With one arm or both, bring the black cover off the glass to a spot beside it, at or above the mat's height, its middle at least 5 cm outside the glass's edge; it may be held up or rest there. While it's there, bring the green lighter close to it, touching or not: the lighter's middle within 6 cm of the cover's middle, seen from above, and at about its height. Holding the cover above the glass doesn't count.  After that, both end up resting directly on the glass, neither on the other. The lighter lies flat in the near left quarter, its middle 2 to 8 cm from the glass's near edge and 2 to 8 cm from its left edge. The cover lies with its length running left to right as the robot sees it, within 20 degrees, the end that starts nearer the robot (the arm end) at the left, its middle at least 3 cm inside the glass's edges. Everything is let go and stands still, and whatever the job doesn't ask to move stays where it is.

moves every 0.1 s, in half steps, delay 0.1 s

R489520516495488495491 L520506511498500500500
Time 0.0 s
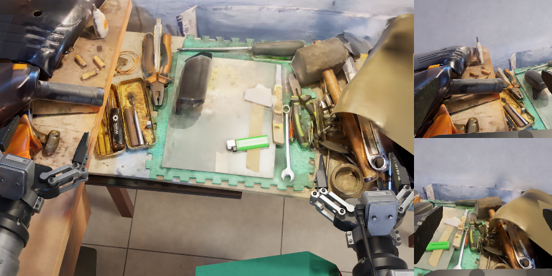C568 R553698330499526597600495502101e557676166 L443697341520525595598503478101e395672185

R476540535492476491491 L540514521496500501500
R478542538490468488488 L554516527490500500495
R481538530488466488492e593502557 L556518527486498500495
R488530526490466488490 L556512529486498502494
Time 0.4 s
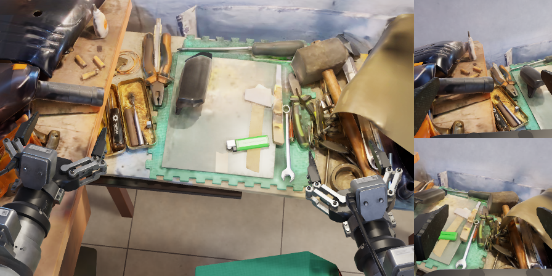C568 R549705335486531594598490518091e566678172 L449700344520530593598503478100e398677189

R486532527489466486493 L556514531486498500500
R486532527489466486491 L554514531484498501495
R484530525490466488494 L554516529484498501500e525538573
R488532524489466486491 L552514531484500503495e518534580
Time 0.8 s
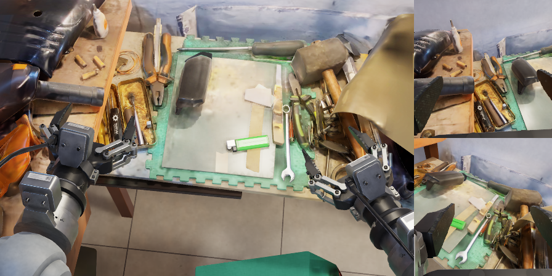C568 R544711340464542584587484546079e585677187 L461705350517543589598501481093e407687202

R488532524487466486494 L552520529482502503500
R490530524487466486491 L550518532482498501495
R490530524489466486494 L550520530482498501500e433498650
R490530524489466486492 L546520530483502509495
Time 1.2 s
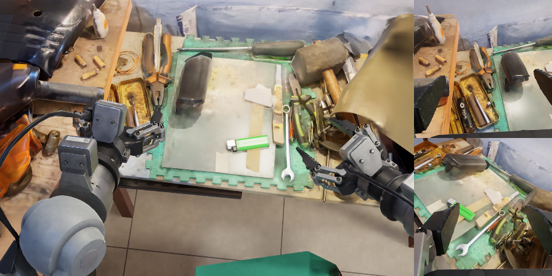C568 R541717344449552568571481568070e596674203 L470710355515555582598499483088e408692220

R490530524490468488494 L544518533485500507500
R492528524490468488492 L544520531483500505500
R492528522489466486494 L540524530483500505500e498478616
R494526521489466486493 L532522531483500507495e505476607
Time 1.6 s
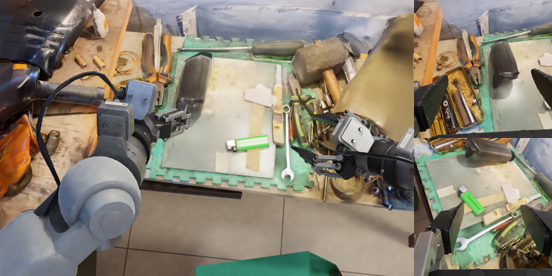C568 R537723347439562550550482585061e601672222 L479715360513566574599499483085e403690246

R494526521489466486495 L530524529481498505495
R492526522490466488493 L530524529483498505495
R492524522488466488495 L529526527483498505500e523474581
R493524519488468488493 L523528526481498505500e518468580
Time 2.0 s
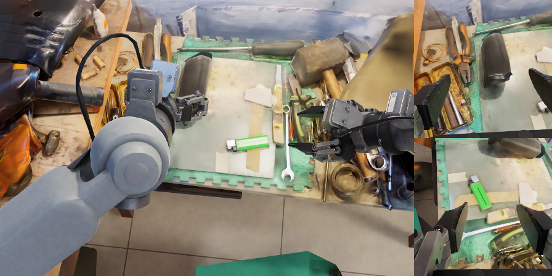C568 R535729349435571528525485596054e600670241 L486721365510577563599499485080e406686264

R493524519489468486495 L517524529481498505500
R493524518490470488493 L515528526482498503495
R493518516490474490495e481462585 L512528522484498503495e517472552
R500516510492480491500e491458567 L507524517489498504500e507468550
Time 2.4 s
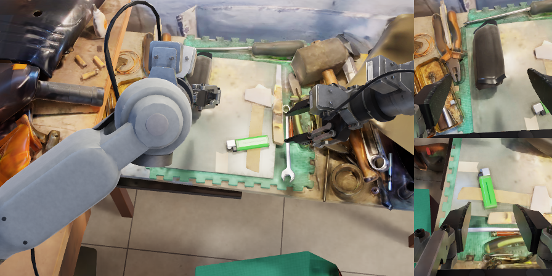C568 R533733352437578507501492600046e594667260 L490727369508585552599499486077e411681276

R503518508494484491492 L503514518494498503500
R497518507495488495493 L500514512
R495516507497492496495 L503514508e491474528
R497516507497492496500e493474532 L505512505498500502500e486466535
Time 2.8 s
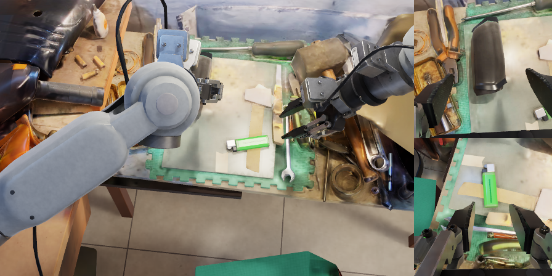C568 R532736353441580498490495599039e591661270 L491731371507587548599499487075e412677282

R497514505497492496500e494470536 L498510511
R501516506497492494500 L499510508498500502500
R499512504497494496500 L501510506e490472526
R500508502 L503504504e488472524
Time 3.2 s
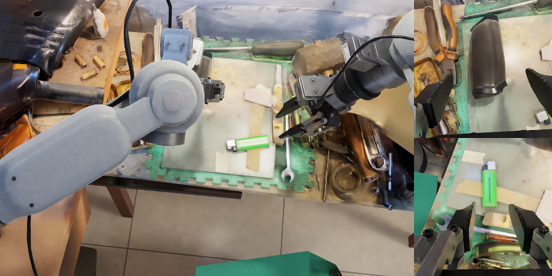C568 R531739354443582493484497599038e589658275 L492733372506588547599500487075e410673287

R502502502e501488508 L493498507
Re503488506
R506502501
R504500501
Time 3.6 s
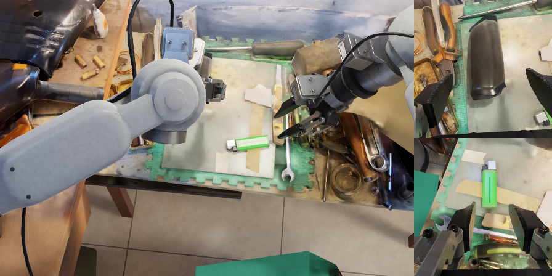C568 R530739354443582492484498599038e588657277 L492733373506588547599500487075e409670289

hold
hold
hold
R487522496 L500528512
R475544494 L500554524
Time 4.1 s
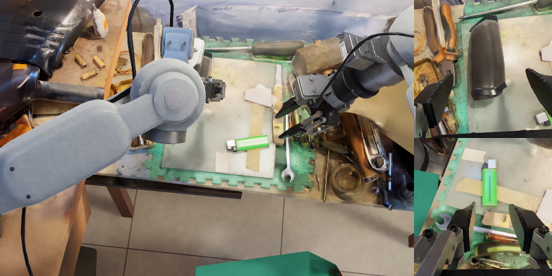C568 R531740355443582493484498599038e588657277 L492734373506588547599500487075e409670290

R478538490 L497544517e502480520
R480536489 L499544516e503474526
R477540496e488498512 L499546531
R478532492e492494514 L495538519
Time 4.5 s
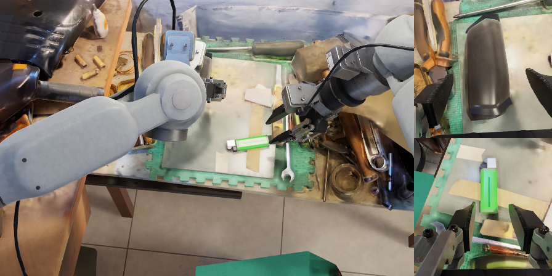C568 R526747354443582493484497599038e585659278 L492743378507588547599500487075e410667293

R491524494 L500528510498500500495
R488518500 L504526513500500500495e509484519
R487516496500498498495 L502520510500500502495e506478521
R493512495500498498495 L499508506500500502495
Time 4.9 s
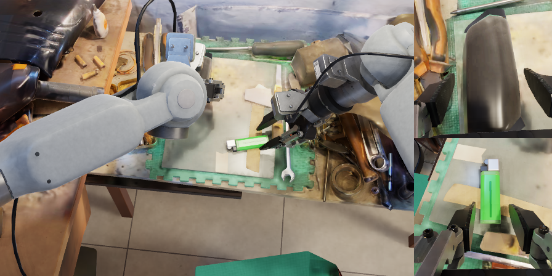C568 R523751353443582492484498599038e584659279 L492749381506588547599500487072e412666295

R498506498500500500495 L503502504500500500495
R498504498500500500495 L504502501500500500495
R498502498500500500495 L504500499500502500495
R498502498500500500495 L504498499500502500495
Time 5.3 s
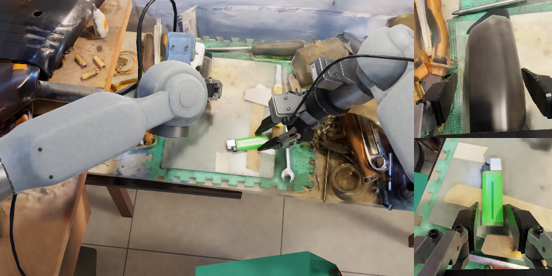C568 R523752353444582492483498599031e583659279 L492750381506588547599500487066e413665296

R498502498500500500495 L502498500500500500495
R498500498498500500495e501492506 L502500500500500500495
R498500500500500500495e501492506 L502500498500500500495
R505500503500500498495 L502500498500500500495
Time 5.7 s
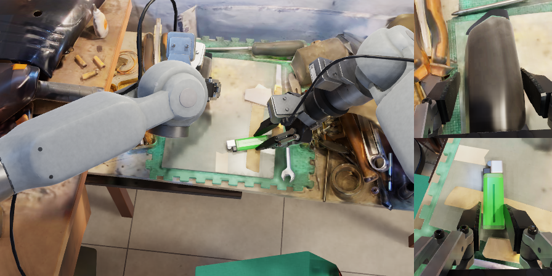C568 R522752353443582492484498599025e583659279 L492750381506588547599500487060e413665296

R502500500500500500495 L502500498500500500495
R498498500500500502495 L502500500500500500495
R498498500500500502495 L502500500500500500495
R500500500500500500495 L500500500500500500495
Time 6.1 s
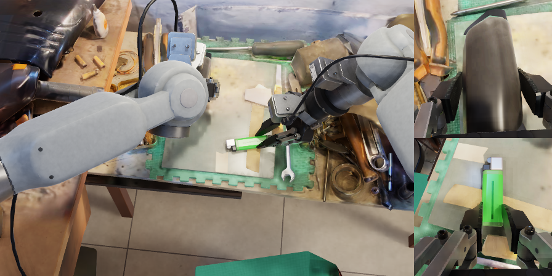C568 R522752353443582492483498599022e583658280 L492750381506588547599500487055e413665296

R502502500500500500508 L498500500500500500495
L498500500500500500495
L500500500500500500508
R500486500 L500488500
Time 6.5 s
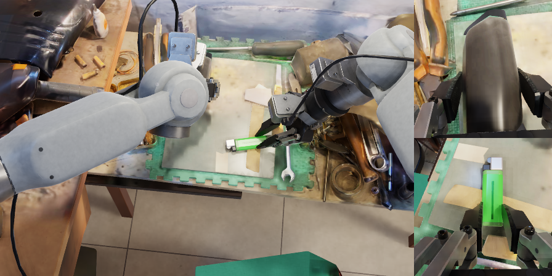C568 R522753353443582492483498599022e584658279 L492750381506588547599500487054e413664296

R500472500 L500474498
R497456494 L499456496e482474513
R492446491 L501444494e478468516
R493464495 L502460500
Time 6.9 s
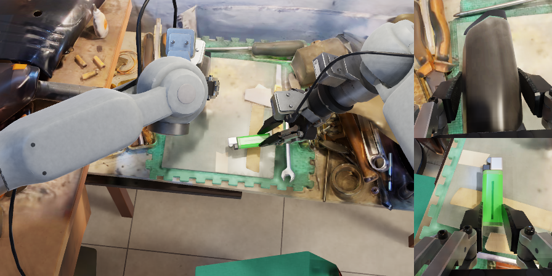C568 R523747352444582492484499599022e587657278 L491745380505589546599500488054e411663297

R492484499e507488503 L504484501
R496496499e503492506
hold
hold
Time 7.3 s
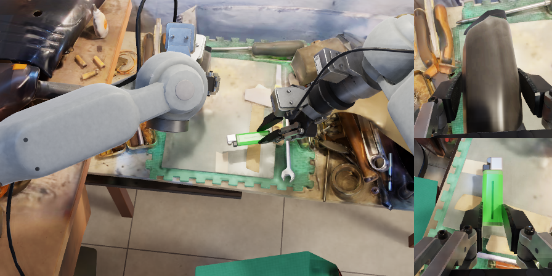C568 R523744352443582492484498599022e589655278 L492741380506588547599500487054e409660298

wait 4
R497496484 L502494475500512500500
R496494468 L503488449500524500500
R494492456500502500500 L504490440500534500500
R491490451500504500500 L508494444500540500500
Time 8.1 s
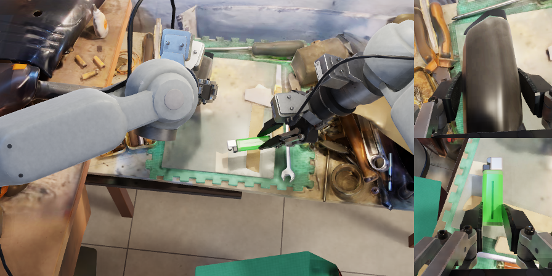C568 R522743348444582492484498599022e593654274 L492740375511588546597500476054e404658297

R488486445 L503496449500540500500e448446507
R488486441500504502500e543488456 L503494451500540500500e452436515
R485486440500506502500e543486454 L498494452501540504500
R488492433 L499496449500540502500
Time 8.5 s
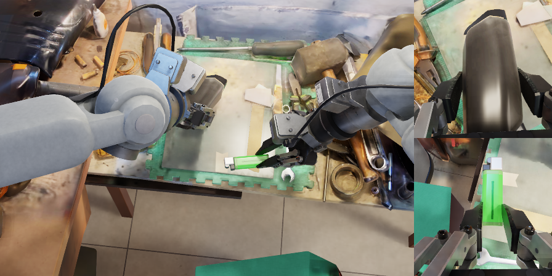C568 R521741338443582495488498599022e601653266 L494739364524588541586500450054e394650297

R483492430498502500500 L503498449500540500500
R484492434500506500500 L499500449500540502500e474438513
R482492434500506500500 L499500447500540502500e481430520
R480490434500504502500 L496498452502540502500
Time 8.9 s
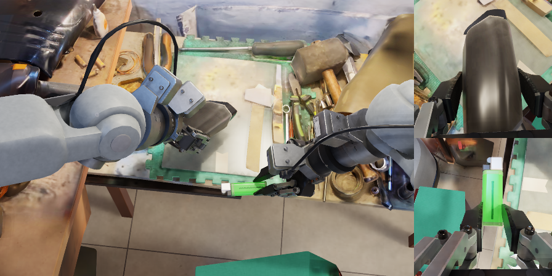C568 R519739325444583497492498600022e608651256 L495738354535588532568499427054e388641298

R477490439500506502500 L498502452500538502500
R475492439500508500500 L499502451500538502500e497448515
R466490445500506500500 L500500453500538502500e501444518
R463492452498506502500 L496502454500540502500
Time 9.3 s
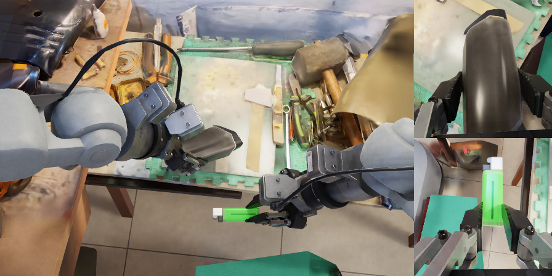C568 R515738313444583500497498600022e613650248 L496738343543588521545500411054e385631300

R460494469500508502500e498516480 L498502456500540502500
R462496480500508500500e494520487 L498502456500538502500
R462494494 L499502462500536500500e515462518
R468496504 L502502465500534500500e520464519
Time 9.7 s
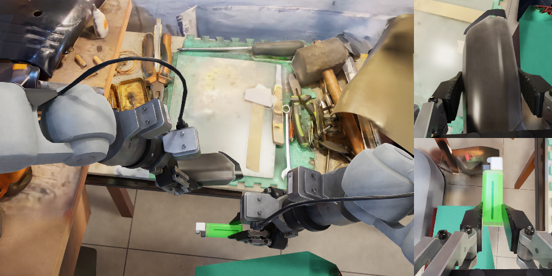C568 R508737307443582502502499600022e613652244 L496738333547588508518500402054e386624302

R481498507 L497504480502524502500
R489500508 L499502484502514502500
R495500507 L499502482500510502500
R497502507 L503500481500508500500
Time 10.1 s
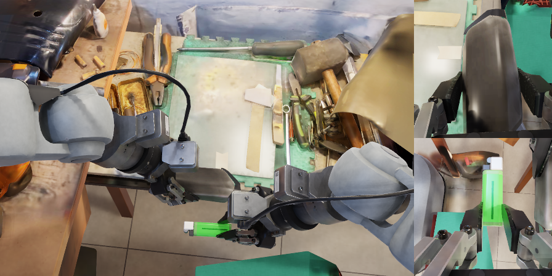C568 R504737308443582502502498600022e611654246 L496739328547588501502500400054e388620304

R499502506 L503500483500506500500
R499502506 L503500483500508500500
R497502505 L503500483500508500500e509488506
R497502505 L503500485500506500500e509486506
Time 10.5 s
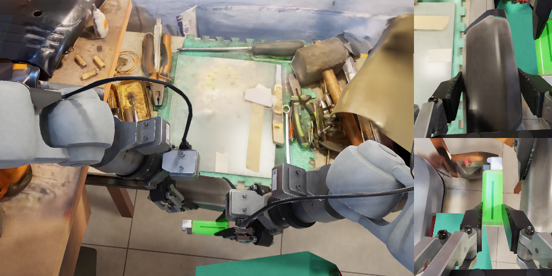C568 R503737309443582503502498600022e611654247 L496739325547588499497500400054e388619305

R499502504 L502500489
R503504504
R502504502
R502504502
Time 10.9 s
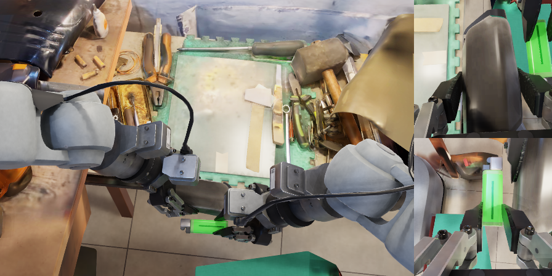C568 R503737309443582503502498600022e610654247 L497739323547588498496500400054e389617305

hold
hold
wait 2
R504502522 L502500524
R508502543 L504500548
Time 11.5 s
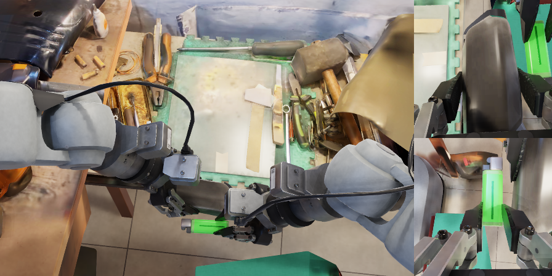C568 R503737310443582503502498600022e610655248 L497739323547588498495500400054e390617306

R503504560500510500500 L505500574
R497506565500516500500 L504498582
R495504552500514500500 L502498571
R495506554500516500500 L502500571
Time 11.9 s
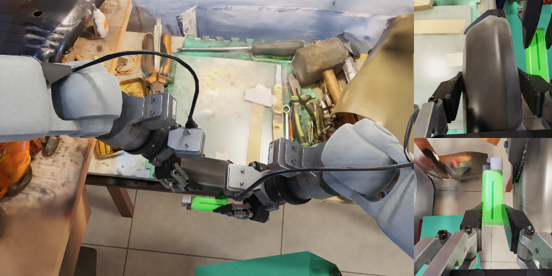C568 R503738320444582506509499600022e607657252 L498739335547588497495500400054e395617308

R490508559500522502500 L505502574
R487508555500522502500 L506502578e526520510
R489514551500520500500 L503506577e526524510
R485516553500522500500 L503508577
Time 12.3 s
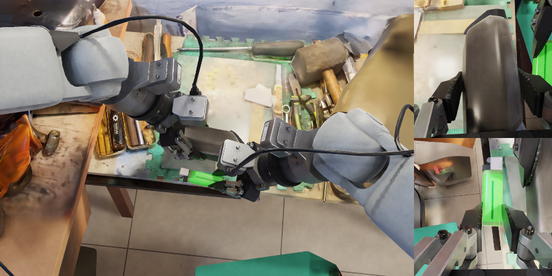C568 R501740331445582514523498597022e602661255 L500739349547588497494500400054e400619311

R487516551500522500500 L503508575
R488520545500518502500 L500516571
R489522541498516502500 L501522561
R492522534498514500500e481508518 L499522553
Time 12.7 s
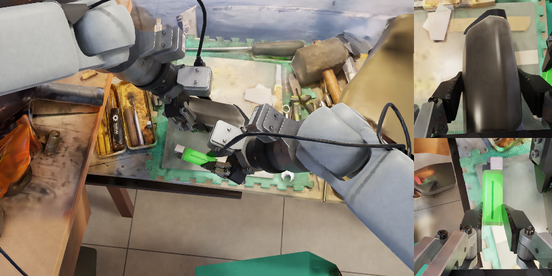C568 R498744341447582522536498593022e597665257 L501740361548588497494500400054e407622313

R494514523500510500500e491498516 L496516537
R497516515 L497518527
R496520511 L497522519
R498518511 L499522514e512528498
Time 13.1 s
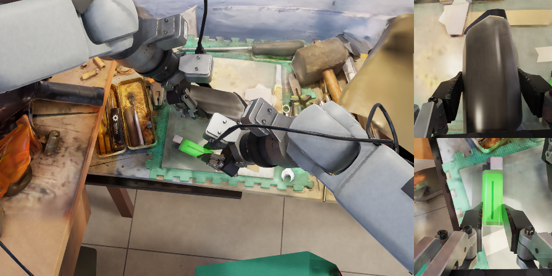C568 R497748346449582525541498591022e594667260 L501744368548588498495500400054e413626315

R500514510 L496520513e509526496
R497512509 L500516510
R497508505e500488514 L499510508
R498510502e504486513 L499512504
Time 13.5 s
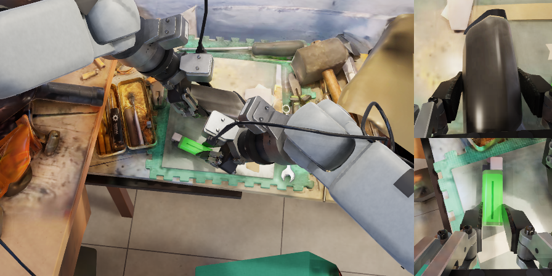C568 R496750348449582525541498591022e592667261 L501747370547588498495500400054e415630314

R505512503 L499514504
R505514503 L498516502
R500508500 L498510502
L496506501
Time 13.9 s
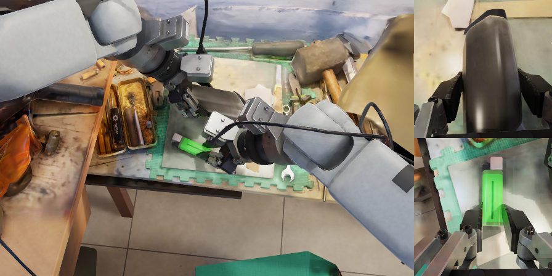C568 R496752348449582525541498591022e592666263 L502749371547588498495500400054e417631314

L498504500
L498504500
L498504498
L498502498
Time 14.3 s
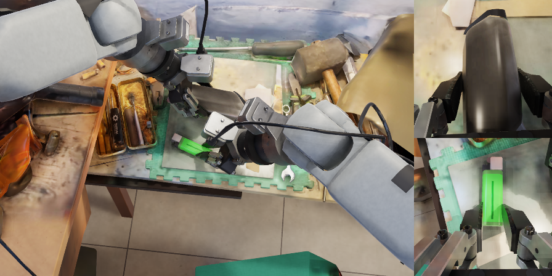C568 R496752348449582525541498591022e592666263 L501749371547588498495500400054e417632314

hold
R500500500500500500514 L498502500500502500517
R500500500500500500514 L498502500500502500517
R500500500500500500510 L498500502500500500513
hold
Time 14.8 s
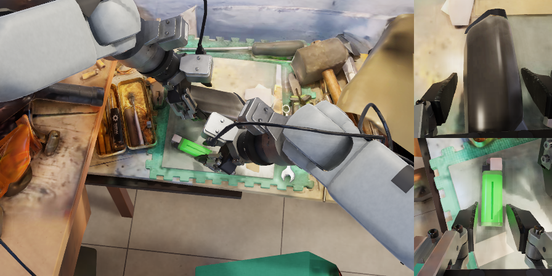C568 R496753348449582525541498591034e592666263 L501749371547588498495500400068e417632314

hold
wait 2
R504468499 L496470499
R509438496 L492438499
R519410495 L479410506
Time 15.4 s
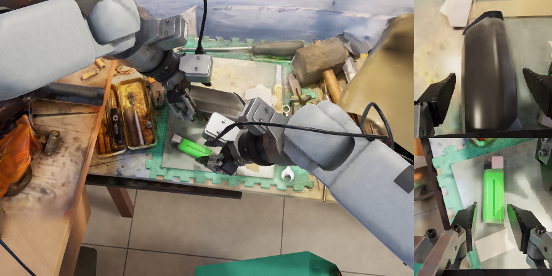C568 R497750347449583524541499591035e594665262 L500746371547588497495500400070e415630314

R528400489 L472400505
R519436493 L482436503
R502472500e513482502 L498474500e483494495
R495496497e503490506 L501498496e493508497
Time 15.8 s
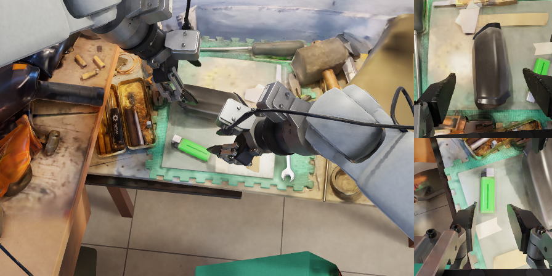C568 R501736346449582525541498591035e601659260 L496732372547588498494501400070e408620314

hold
hold
hold
hold
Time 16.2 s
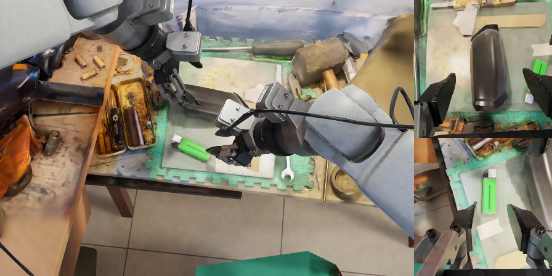C568 R501736346449582525541498591035e601658261 L497732371548588498494500400070e407621314

hold
hold
hold
hold
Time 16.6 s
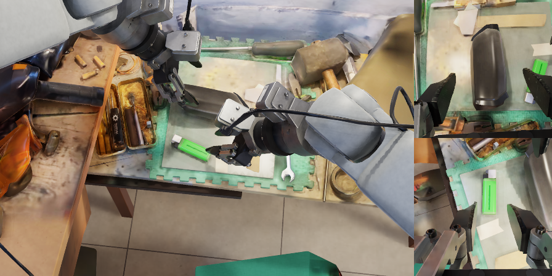C568 R501736346449582525541498591035e601658261 L497732371548588498494500400070e407621313

hold
hold
hold
hold
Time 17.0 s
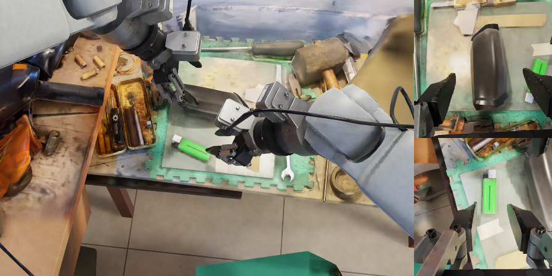C568 R501736346449582525541498591035e601658261 L497732371548588498494500400070e407621313

hold
hold
hold
hold
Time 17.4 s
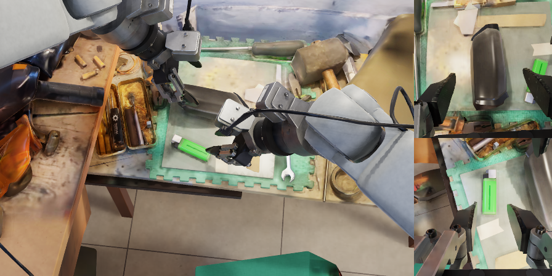C568 R501736346449582525541498591035e601658261 L496732371548588498494500400070e407621313

done
